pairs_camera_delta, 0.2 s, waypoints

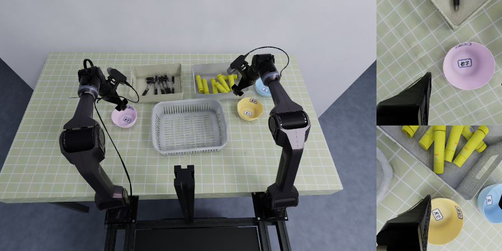R 249 -182 963, -3 18 98, 72 -68 14, 99. L -312 -107 919, 1 24 97, 78 60 -16, 99. Camera 894, -2 -48 -87

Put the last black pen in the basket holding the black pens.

done
